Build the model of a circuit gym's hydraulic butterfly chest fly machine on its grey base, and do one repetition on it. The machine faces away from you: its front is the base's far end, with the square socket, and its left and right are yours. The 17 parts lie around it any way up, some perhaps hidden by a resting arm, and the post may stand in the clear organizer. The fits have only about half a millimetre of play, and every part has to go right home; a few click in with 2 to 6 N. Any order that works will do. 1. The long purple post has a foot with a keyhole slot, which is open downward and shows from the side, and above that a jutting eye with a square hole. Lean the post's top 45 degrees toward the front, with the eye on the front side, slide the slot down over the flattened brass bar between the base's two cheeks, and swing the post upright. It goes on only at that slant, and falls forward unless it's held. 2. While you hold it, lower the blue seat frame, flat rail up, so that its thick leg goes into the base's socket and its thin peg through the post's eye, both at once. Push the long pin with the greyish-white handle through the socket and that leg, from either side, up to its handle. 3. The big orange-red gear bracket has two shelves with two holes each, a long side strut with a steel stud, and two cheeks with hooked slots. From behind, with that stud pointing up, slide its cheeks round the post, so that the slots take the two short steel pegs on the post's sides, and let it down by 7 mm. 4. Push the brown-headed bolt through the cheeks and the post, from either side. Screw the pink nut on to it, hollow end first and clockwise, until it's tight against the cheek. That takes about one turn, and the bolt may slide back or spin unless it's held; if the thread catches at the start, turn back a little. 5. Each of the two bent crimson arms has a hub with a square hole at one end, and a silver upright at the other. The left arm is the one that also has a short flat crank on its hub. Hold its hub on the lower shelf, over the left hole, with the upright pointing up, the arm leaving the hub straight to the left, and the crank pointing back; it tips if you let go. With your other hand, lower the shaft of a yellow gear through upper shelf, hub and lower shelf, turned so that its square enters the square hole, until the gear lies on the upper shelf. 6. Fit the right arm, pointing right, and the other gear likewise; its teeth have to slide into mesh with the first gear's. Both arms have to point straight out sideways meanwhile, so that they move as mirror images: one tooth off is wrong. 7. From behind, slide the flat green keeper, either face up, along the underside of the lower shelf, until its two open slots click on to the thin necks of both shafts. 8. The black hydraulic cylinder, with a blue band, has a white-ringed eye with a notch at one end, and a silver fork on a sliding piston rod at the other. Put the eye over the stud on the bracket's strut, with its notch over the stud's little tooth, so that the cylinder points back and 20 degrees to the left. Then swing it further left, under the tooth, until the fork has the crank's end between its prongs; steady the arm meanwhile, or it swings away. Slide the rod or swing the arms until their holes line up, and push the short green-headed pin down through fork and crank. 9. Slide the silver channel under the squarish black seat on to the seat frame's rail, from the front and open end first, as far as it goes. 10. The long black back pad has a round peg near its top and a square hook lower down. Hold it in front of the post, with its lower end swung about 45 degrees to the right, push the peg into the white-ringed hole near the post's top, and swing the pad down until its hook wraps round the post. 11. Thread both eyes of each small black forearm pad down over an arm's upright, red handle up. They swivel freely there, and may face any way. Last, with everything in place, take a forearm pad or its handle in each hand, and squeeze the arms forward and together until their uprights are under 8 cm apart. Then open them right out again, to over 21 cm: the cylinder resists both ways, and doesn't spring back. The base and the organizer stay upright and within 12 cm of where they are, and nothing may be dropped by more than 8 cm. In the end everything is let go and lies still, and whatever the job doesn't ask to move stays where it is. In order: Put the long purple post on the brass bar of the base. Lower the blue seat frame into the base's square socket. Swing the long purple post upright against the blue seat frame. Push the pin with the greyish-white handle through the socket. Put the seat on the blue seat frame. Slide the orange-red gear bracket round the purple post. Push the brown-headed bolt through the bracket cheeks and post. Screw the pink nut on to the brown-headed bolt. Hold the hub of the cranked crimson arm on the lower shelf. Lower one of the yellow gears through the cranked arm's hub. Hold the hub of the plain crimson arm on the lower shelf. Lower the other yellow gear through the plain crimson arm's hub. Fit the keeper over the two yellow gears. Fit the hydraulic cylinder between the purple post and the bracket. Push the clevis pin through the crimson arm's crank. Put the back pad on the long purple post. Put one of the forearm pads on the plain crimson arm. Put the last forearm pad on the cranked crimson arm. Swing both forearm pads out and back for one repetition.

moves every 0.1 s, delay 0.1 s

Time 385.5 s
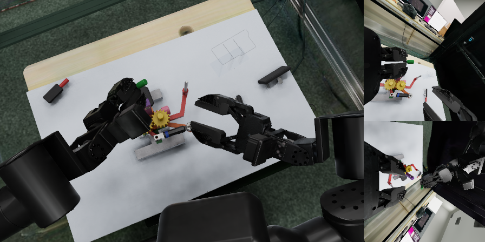C573 R503691314416536540520451585037e639644280 L471692329529556578561552440005e396662228

R489490498505493501500e499508505
R485485499508490501500e499511506
R482483497510487501500e498514509
R481482496513485500500e497516511
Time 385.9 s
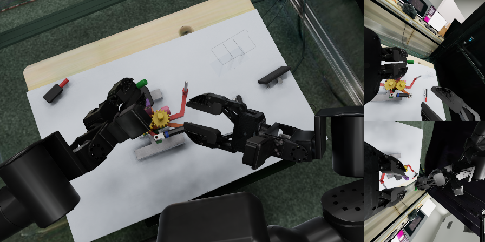C573 R498687312411531532509443582037e638647282 L471692329529556578561552440005e396662228

R481483495515484498500e495517513
R482484496517484496500e492517516
R483487498519484494500e490515518
R485491501520485492500e488513520
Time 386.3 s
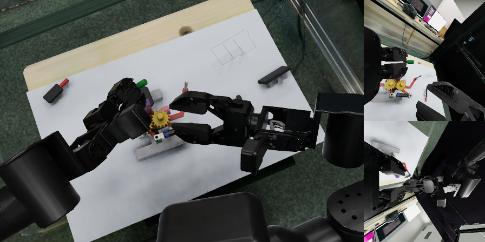C573 R490680308406530516487425565037e636653288 L471692329529556578561552440005e396662228

R488494505521486490500e486511521
R491497510522488488500e485508521
R492498515522491487500e483505522
R494498519522494487500e482502522
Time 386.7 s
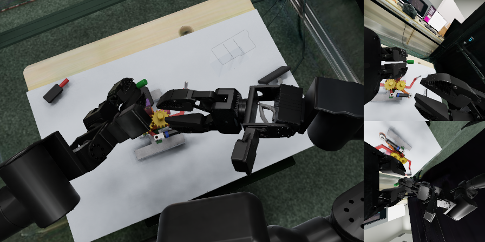C573 R485679309409542508463413534037e630658296 L471692329529556578561552440005e396662228

R496496524522496487500e482499520
R498495526520498488500e483497518
R499493526518500489500e484495516
R500493524516501490500e485495514
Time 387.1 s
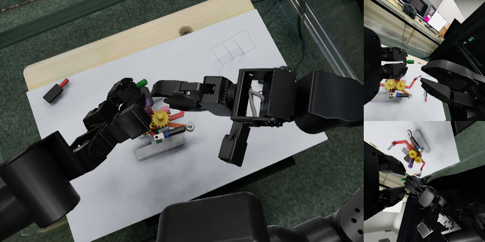C573 R484678319418554519446416504037e623658304 L471692329529556578561552440005e396662228

R500492521513501492500e488495511
R501494516509502494500e491495508
R500496510505501497500e494497505
R500498504e498499502
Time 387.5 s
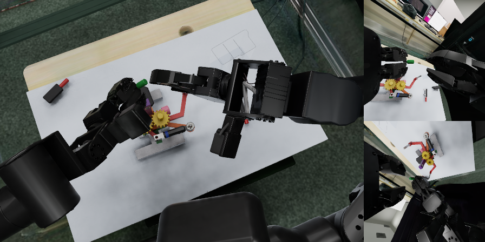C573 R484676326424558529437423491037e618656308 L471692329529556578561552440005e396662228

R500500502
hold
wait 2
R500504501 L501500501499500500495
R500507501 L502499501
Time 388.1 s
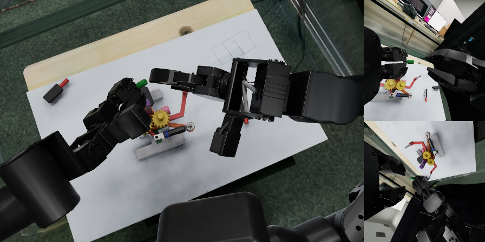C573 R484675326424558530437423490037e618656308 L471692329529556578561552440005e396662228

R500509500 L502499501
R501508500 L501499501499500499495
R501507500 L500499502
R500506500 L501499502
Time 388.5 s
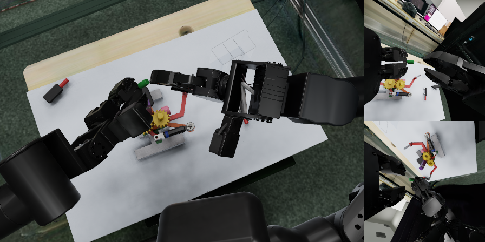C573 R484678327424558530437423490037e618657308 L472692329529557577561551439005e396662229

R500506499 L502499501
R500505499
R500503500
hold
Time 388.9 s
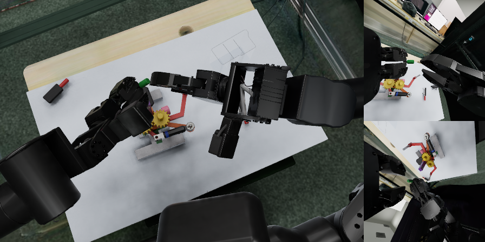C573 R484680327424558530437423490037e618657308 L473692329530557577561550439005e396662230

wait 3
R494505503501500499491
R489509505501500499491
R488511503500500499493
R491509504
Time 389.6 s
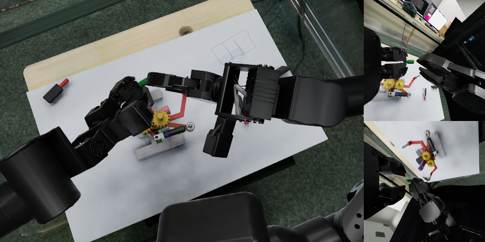C573 R481682328425558531436424489031e615659310 L472692330529557577561551439005e396662230

R495506502
R496504502
R495504502
R495505502
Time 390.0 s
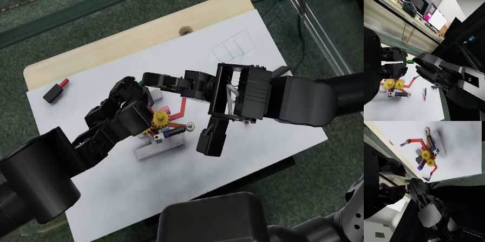C573 R479685329425559531436424489029e613660312 L472692330529557577561551439005e396662230

R497503502
R497502502
R496503502
R495504502
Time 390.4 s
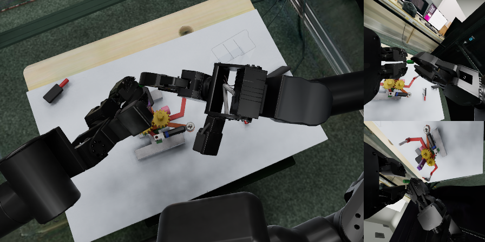C573 R477686329425559531436424489029e611660313 L472692330529557577561551439005e396662230

R496503502
R498501501500500499471
R500500500501500500471
R500500500501500500481
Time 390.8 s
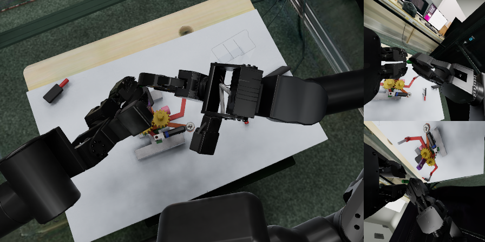C573 R476687330425559531436424489017e610661314 L472692330529557577561551439005e396662230

R500501500500500500488
R500500500500500500488
R500500500500500500488
R500501500
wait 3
L500500500499500500514
L500500500499500500511
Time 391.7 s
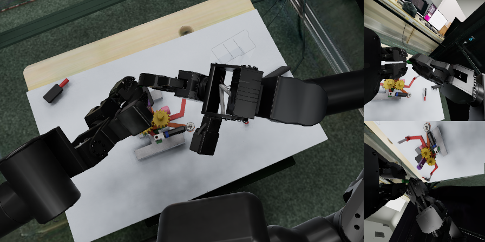C573 R476687330425558531436424488013e610661314 L472692330529557577561550439006e396662230

L500500501500500500508
hold
hold
hold
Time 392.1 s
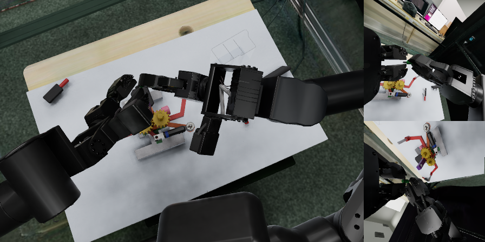C573 R476687330425559531436424488013e610661314 L472691330529557577561550439014e396661230

hold
L498495493
L495490487
L492485485
L492486485
L495491490
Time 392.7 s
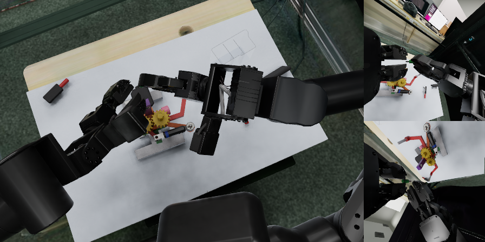C573 R476687330425559531436424488013e610661314 L471688325530557576562550439014e395660226

L497495496
L499498499
hold
hold
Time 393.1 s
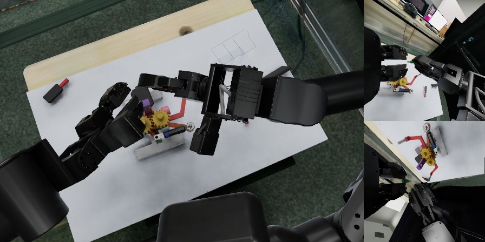C573 R476687330425559531436424488013e610661314 L470687323530557577562550439014e394659224

hold
L495507494493502497500
L492515489486504493500
L486517491485503492500
L487520490485503492500
R494490491500499496490 L488519491486502492500
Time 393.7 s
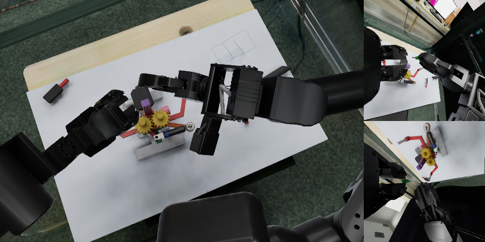C573 R476687330425559531436424488013e609661314 L467692318540567563561531427014e393659220

R489480481500497492490 L489516492488502493500
R484473478501495494490 L491514493490502494500
R486482476502495491490 L490518491488502493500
R486492470503495486490 L488521488485503492500
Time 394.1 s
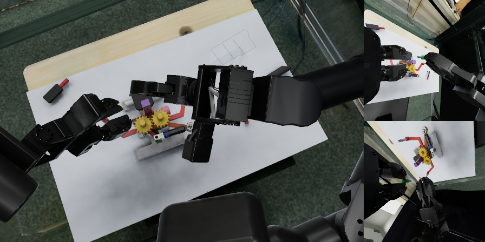C573 R472681322431567528428432485013e600657319 L464698314550572548560511421014e393659217

R490495480502496491490 L491515493491501495500
R496504484503497491490 L491515493491502494500
R500514481505497486490 L490519488487504492500
R501521478507496484490 L485525488485503491500
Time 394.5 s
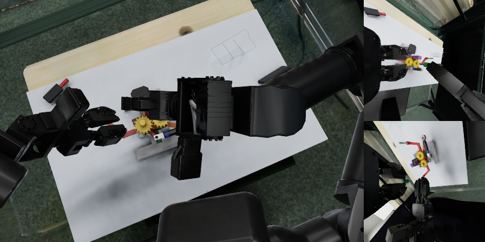C573 R470681314440575528420444480013e589652322 L461703310558573536557495418014e393661216

R505526484508497484490 L487525487485504490500
R509531488508498485490 L487525487485504491500
R511534491508498485490 L488524487485504491500
R508524494505499490490 L492516492490502495500e503511506
